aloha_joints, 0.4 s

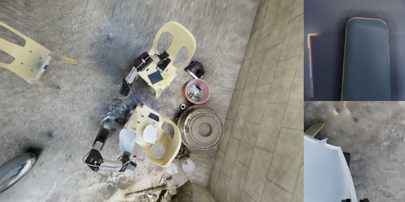R joints -3 103 62 -54 0 -12, 283 -304 130, -8 0 -100, 16 -99 -2, 5. L joints 63 129 68 -7 2 -17, 208 687 25, 20 32 -93, 97 -19 14, 89. Camera 309 198 1494, -2 4 -100, 90 43 0
[1.104, 2.253, 1.189, -0.125, 0.033, -0.305, 0.99, -0.049, 1.795, 1.079, -0.936, 0.004, -0.207, 0.06]

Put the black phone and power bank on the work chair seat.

[1.093, 2.310, 1.195, -0.097, 0.030, -0.315, 1.00, -0.049, 1.795, 1.079, -0.936, 0.004, -0.207, 0.00]
